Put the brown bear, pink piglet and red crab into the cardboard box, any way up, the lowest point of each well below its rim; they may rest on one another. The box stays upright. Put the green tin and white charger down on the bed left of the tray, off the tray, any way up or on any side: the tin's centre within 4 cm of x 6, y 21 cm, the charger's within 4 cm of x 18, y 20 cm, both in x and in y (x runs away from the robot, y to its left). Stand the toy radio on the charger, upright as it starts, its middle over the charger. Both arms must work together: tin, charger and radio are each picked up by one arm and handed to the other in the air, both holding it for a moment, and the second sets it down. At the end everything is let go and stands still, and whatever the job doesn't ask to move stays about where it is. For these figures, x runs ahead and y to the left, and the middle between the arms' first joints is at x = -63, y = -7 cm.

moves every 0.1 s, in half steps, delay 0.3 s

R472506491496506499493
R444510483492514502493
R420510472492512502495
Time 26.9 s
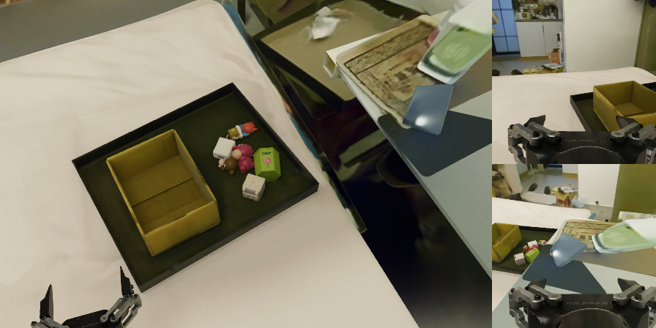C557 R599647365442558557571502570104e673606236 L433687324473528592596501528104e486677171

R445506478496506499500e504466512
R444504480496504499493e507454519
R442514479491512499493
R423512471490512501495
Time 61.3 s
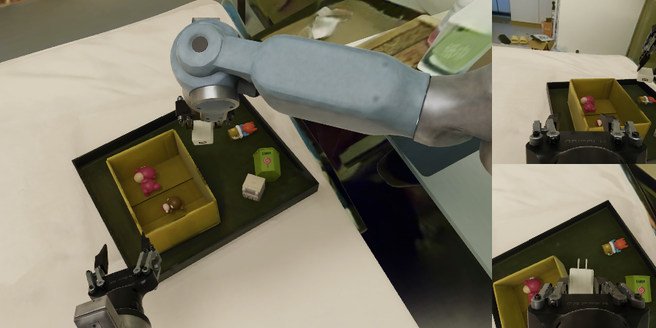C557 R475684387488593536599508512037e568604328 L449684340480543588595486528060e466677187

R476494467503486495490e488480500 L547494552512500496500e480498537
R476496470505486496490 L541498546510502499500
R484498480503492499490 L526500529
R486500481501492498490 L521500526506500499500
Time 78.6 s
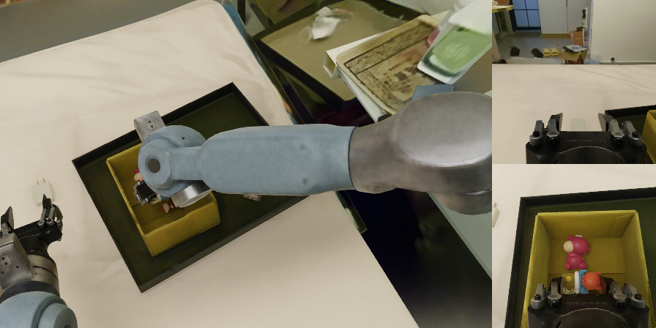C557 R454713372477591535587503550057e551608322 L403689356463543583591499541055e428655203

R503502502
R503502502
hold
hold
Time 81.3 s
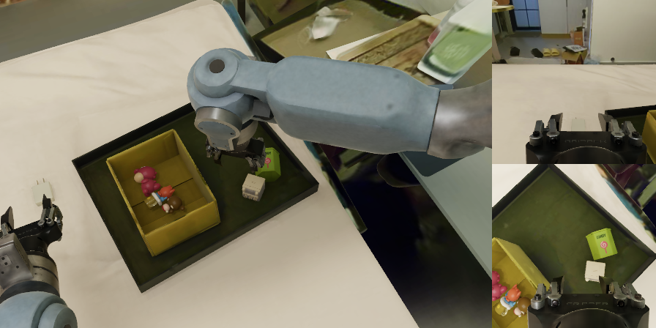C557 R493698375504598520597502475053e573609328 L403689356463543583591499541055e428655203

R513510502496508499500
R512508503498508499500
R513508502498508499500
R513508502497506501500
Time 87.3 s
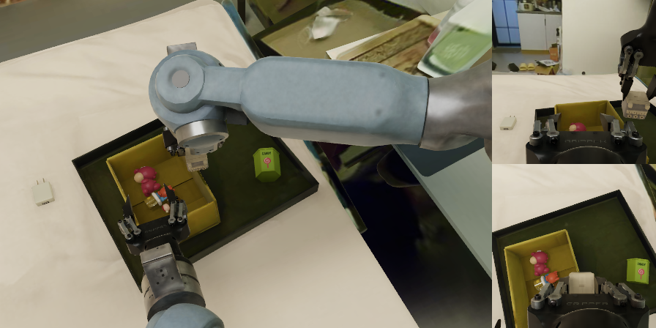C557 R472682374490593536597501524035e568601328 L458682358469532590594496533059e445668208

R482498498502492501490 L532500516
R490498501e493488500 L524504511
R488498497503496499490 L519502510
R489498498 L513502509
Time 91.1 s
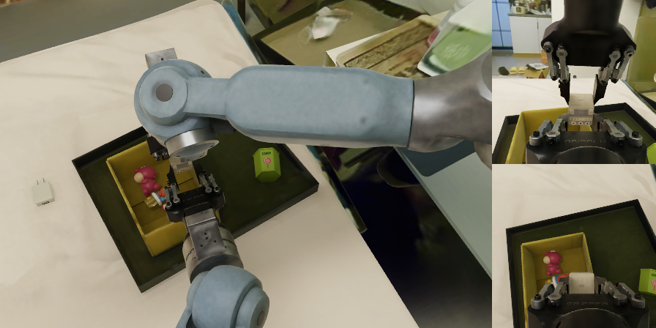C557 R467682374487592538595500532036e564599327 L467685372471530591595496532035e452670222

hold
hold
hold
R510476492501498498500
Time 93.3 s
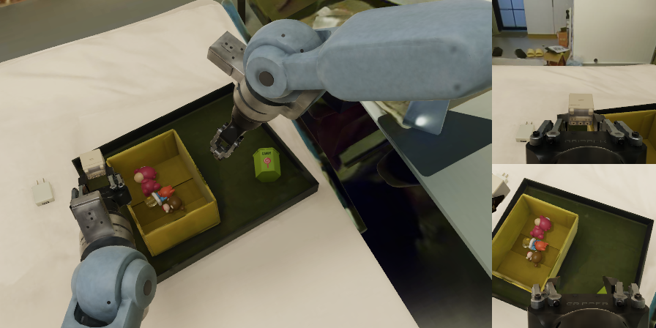C557 R489684379475594523557495582065e580571327 L426691373467543584593497537035e437661220

R524520518497474493500e462484492 L437528509
R525518521500476493500 L440526508497498501490
R525518524499478494500 L439532505494496501490e485480516
R520522518497474493500 L443536510e489480521
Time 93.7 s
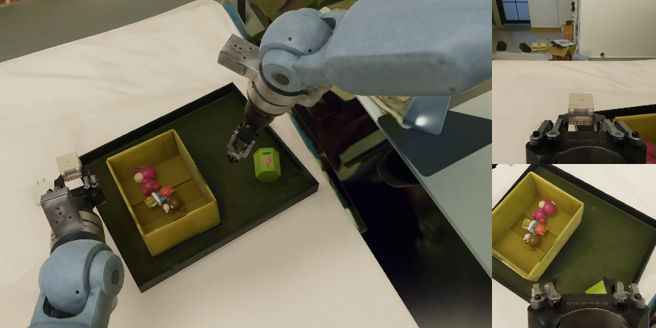C557 R493689381475596516542496591065e576569326 L416695374467546582592498538035e435658222

R522522517497478493500e466508497 L446534510494498501490
R520522518499478494500e466512497 L446542505493498500490
R525522521499478494500 L457538510
R522520517498480496500 L462538506497498501490
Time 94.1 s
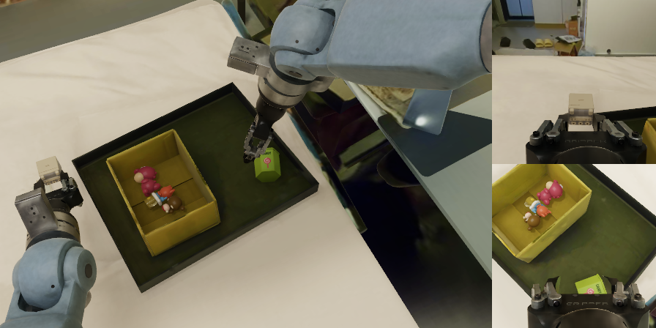C557 R498693383477597509524497597065e571570326 L404702376466548581592499540035e433655225

R515514514499486497500 L473526504
R510512511501488496500 L489522505
R508512510498488496500 L497522505
R508510510499490497500 L502524504
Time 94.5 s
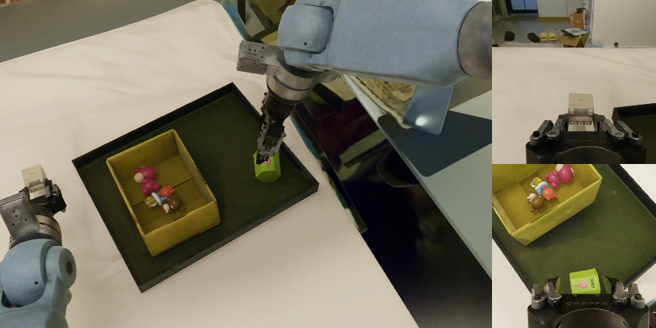C557 R502697386479598504509498600065e567573326 L395710376465550579591500541035e433653229

R508508513501492498500 L501520503
R504506505499492497500 L499516504
R504508505499492497500 L501514506
R504506505500492500500e508520505 L502512504
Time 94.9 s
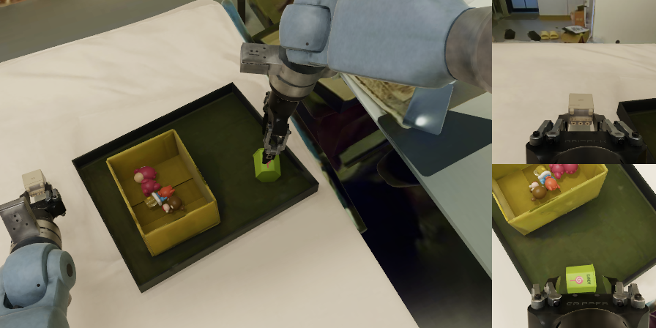C557 R504699387481598501501499600065e565577326 L394714377465550579591500541035e434654230

R506506506500492500500e513520506 L502512504
R502504504 L502510504
R498502503 L504504505
L502498504
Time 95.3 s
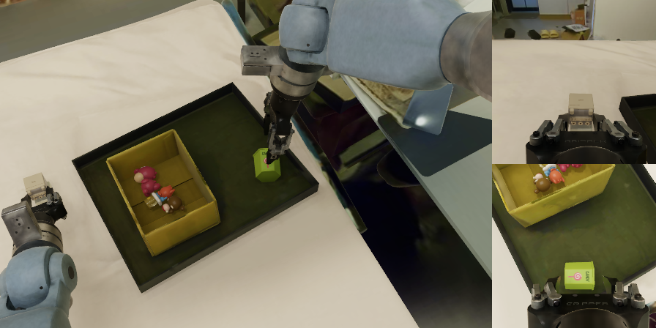C557 R506701388483599500494500600065e565579326 L393717377464550579591500541035e435654232

L503498502
L505498503
L505498503
L503498502
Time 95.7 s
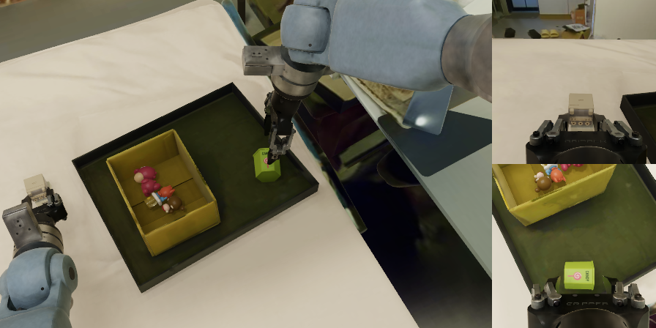C557 R506701388482598499493500600065e565582327 L393718377465550579591500541035e435654232

L503498502
L503498502
L503500502
L503500502
L503500502
L503498502
L503498502
R495522497 L503498502498500499522
R491544492 L503500502498500499522
R488552490 L501498503500500500519
R487546494 L501498503500500500506
R490534501 L508486488
R491526499e501534503 L514474475
R493512500e506524502 L520460463
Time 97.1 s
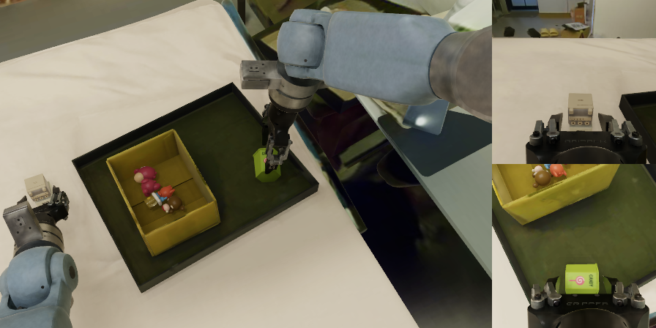C557 R505709387483598499493500600065e564586327 L394718377465551578591500541055e435654231

R494502498 L525450459
R499498502500500500460 L526440460
R499500502501500498460 L526436464
R499500502501500498460 L520452477
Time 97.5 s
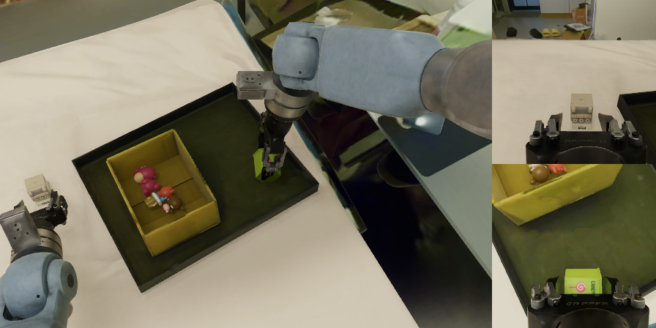C557 R503714387482598499493500600065e564591327 L396711370464552578591500542055e432654223

R498486499500500500460 L517450482
R500472500500500500460e515486503 L515442477
R500468500500500500460e517484504 L510438481
R494448494 L514428478
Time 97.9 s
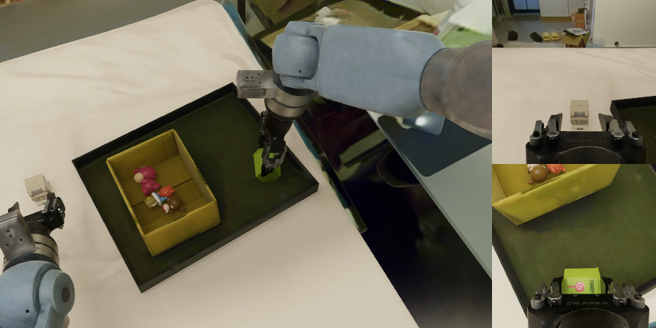C557 R503713387483599499493500600052e564591327 L399702364464551578591500541055e428654216

R492428490 L517418470
R484426492501512503490 L511440483e473472480
R479444489501522503490 L509478497e476472494
R482464483501518503490
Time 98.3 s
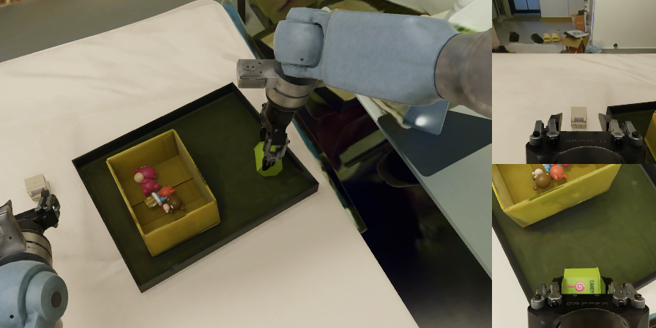C557 R504705387483599499494500600052e567586328 L401689359464552578591500542055e425652211

R483472486501512503490
R489476488500512500490
R488480490502510501490 Le486480500
R488482492501506503490 Le483476501
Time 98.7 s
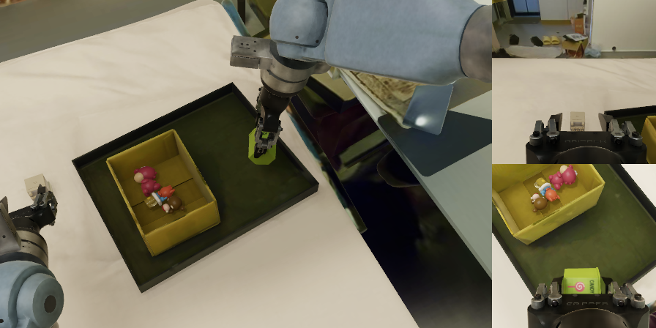C557 R500694386481598502506499600052e571577327 L403685358465551578591500541055e422648209

R493486493499506502490e488476492
R493486496500506500490e482472491
R497486498504504498490
R494488494501506498490 Le488484500
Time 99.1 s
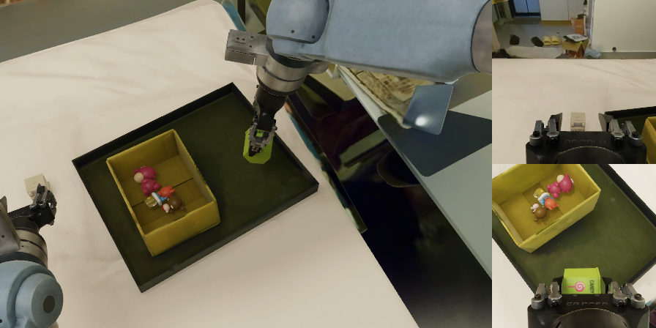C557 R498691384480598504514499599052e572574327 L402684358465551578591500541055e420645209

R496492492 Le487480501
R497496498e488486492
R497498498e487486494
hold
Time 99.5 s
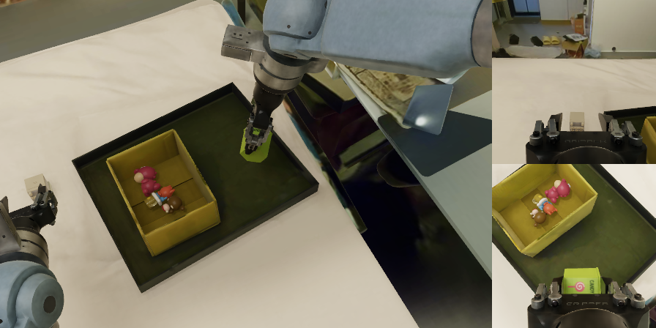C557 R497688384480598505518498598052e570571326 L402684358465551578591499541055e419644209

hold
hold
hold
R488494492502510504490 L528496494502500501507
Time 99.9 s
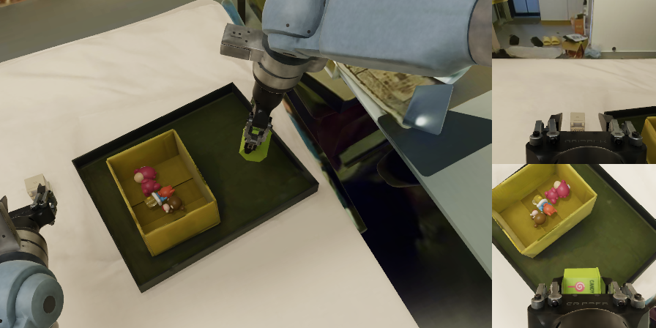C557 R497688384480598505518498598052e569569325 L402684358465551578591500541055e418643209

R480490487506520506490 L558492488503498502507
R477488480506520506490 L578496487503500502505
R477488477506520506490e495468489 L583498490503500502507
R475488479506520506490e485464486 L580496488503500502506
R481488485505518503490 L580496488504500501505
R479492481504520505490 L578494487503500502508
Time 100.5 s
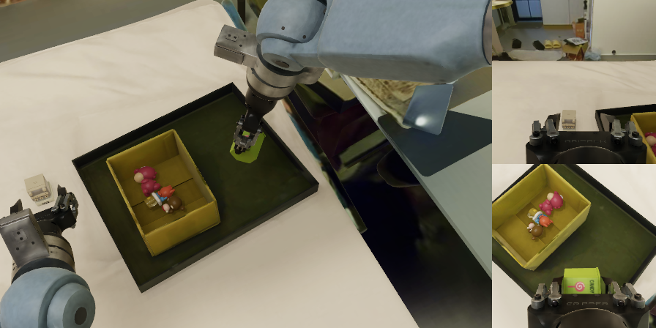C557 R493686382477597512532496595052e572567325 L412683355462549579590501543063e420645209

R474492481506522506490 L581496486503500502507
R474492478506520506490e484478487 L580494488
R475494479502520504490e475482486 L578496487503500499500
R478496483500520500490 L575494487503498502500
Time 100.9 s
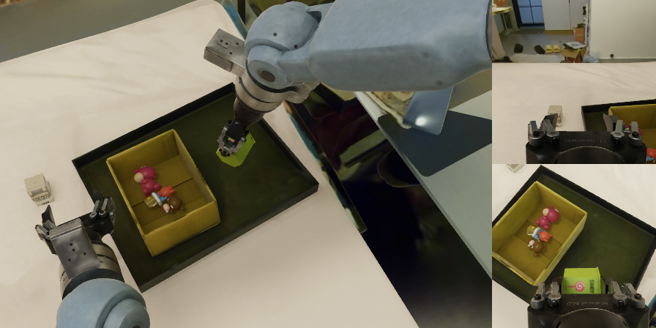C557 R488683379476595520547493588052e570562323 L426681353459545579589502545071e424650209

R478496486499520502490 L578498487503500502500
R474496485499522502490 L579496489503500502500
R473500482498522503490 L578498491503498502500
R470500483498522503490e500528512 L579498492
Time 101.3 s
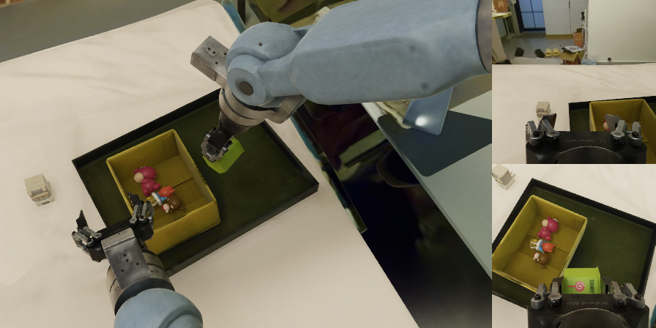C557 R483682375477594525560494579052e566560321 L440679350457543580589502546074e429655212

R474500485499522502490e506536516 L577504503503500499500
R470500480497522505490 L574506515503500502500
R470500483497520505490 L568514516e567540525
R482500491499512502490e504534512 L541510510500498500500e555534507
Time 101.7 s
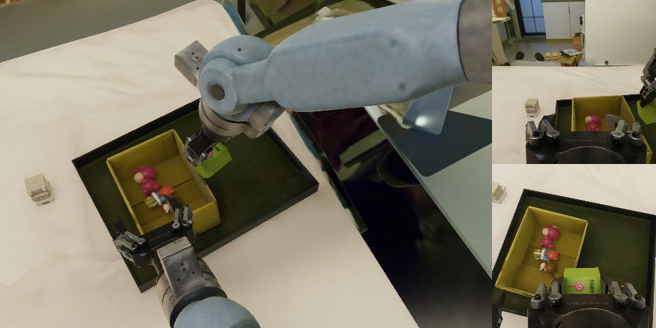C557 R478682372480594528573495568052e564562321 L455678348455540580588503548074e437661216

R486500493500510500490e512542518 L529516510
R487502491498512503490 L523514515501498503500
R484500492498510503490 L527512518
R489500495499510502490e505534511 L522510514e533514508
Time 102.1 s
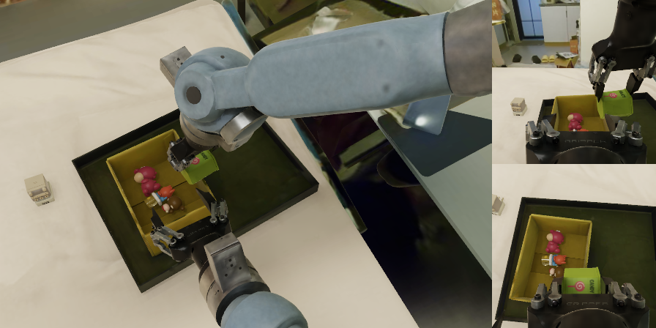C557 R473682370482594529581497559052e563567323 L466679351455538580588502548074e447667221

R489500495500508500490e512544515 L517504514e533516505
R492502495497506501490 L516510508
R494500498499504502490 L512508508
R496498499499506502490e511532509 L512508508
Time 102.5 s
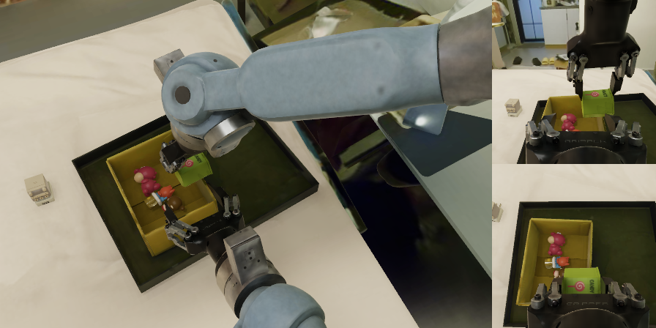C557 R471682368483594530585498552052e564574325 L472680355454537580587503549074e452669224

R494500494e512544510 L513506509502500501500
R494504494499504502490 L512504508
L509504504
Re503512502 L503502502e513506499
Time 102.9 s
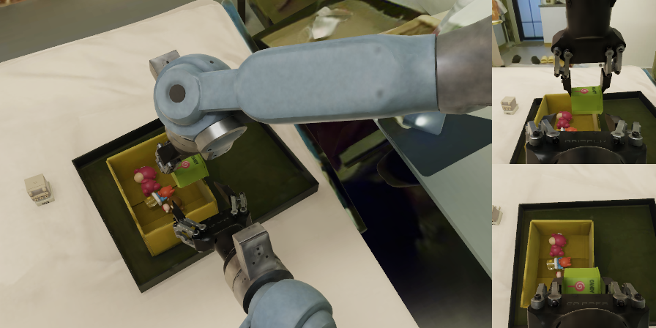C557 R470682367484594530587499550052e565578326 L473681356454537580587503549074e455670225

Re503512502 Le511506498
L503506499
L502504501
hold
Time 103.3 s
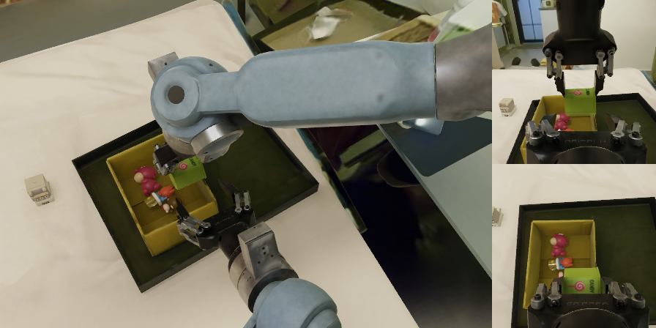C557 R469682367484594530587500549052e566582327 L475681357453536581587503549074e456671226

hold
hold
hold
hold
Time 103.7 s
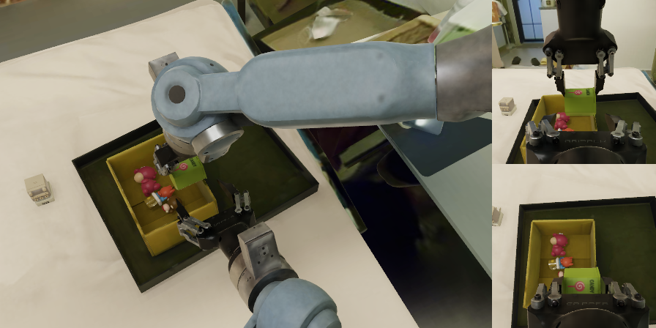C557 R469682367484594530587500549052e566583327 L475682357453537581587503549074e457671226

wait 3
L493504517
L486510532
L481508533
L485504523
L488504518
L491504518
L490504515
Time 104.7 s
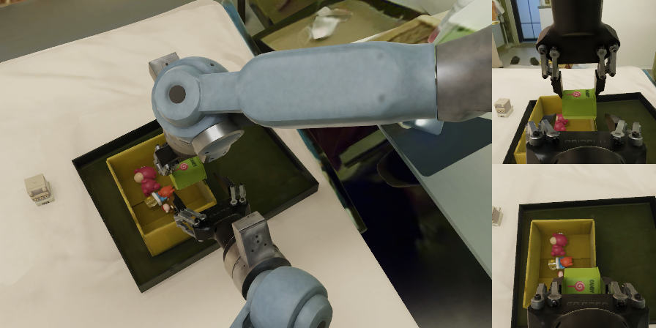C557 R469682367484594530587500549052e566583327 L473684362454537581587504549074e457670228

L491502513
L491502513
L493502514
L493502514
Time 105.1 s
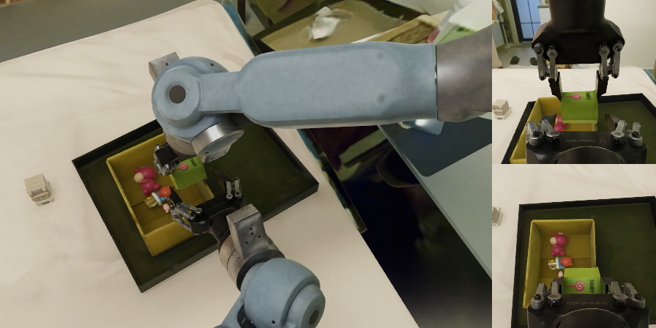C557 R469682367484594530587500549052e566583327 L471685365454537581587504549074e457669230

L495500508500498500460
L498498503500498500460
L499498502501500498460e491494506
L499498502501500498460e491494503
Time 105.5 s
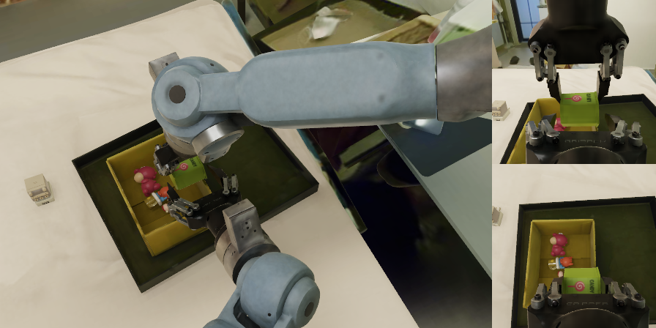C557 R469682367484594530587500549052e566583327 L470686367453537580587504549069e457669231

R497500498 L499498502500500500460
L498498499500500500460
L497498501
L499498502
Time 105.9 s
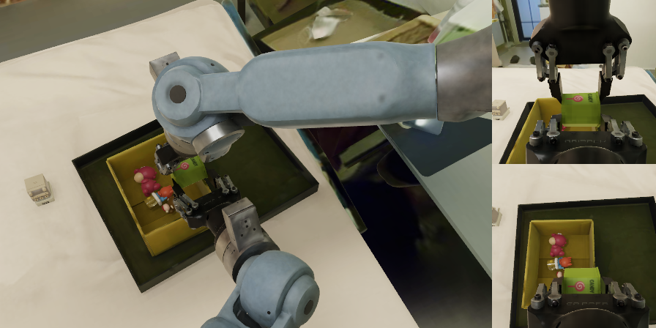C557 R470682367484594530587499548052e566583327 L469686367453537580587503549052e456668232

L499498502
L497498501
L498498499
R498500499497500501520 L500498500
R498500499497500501520
R498500499500500500517
R502500504503500499505
R503500502
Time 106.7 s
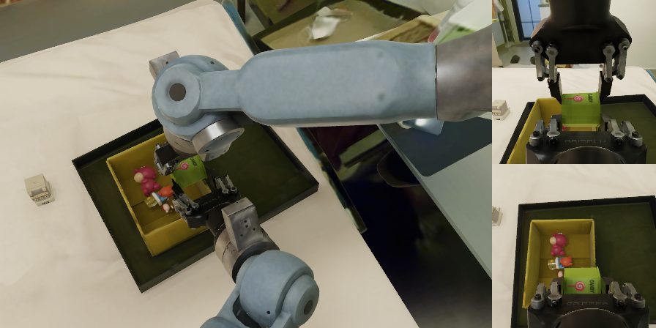C557 R469682367484594529587500548059e566583327 L469686367453537580587503549052e456668232

R505500503
R506500506
R511472498
R517444489
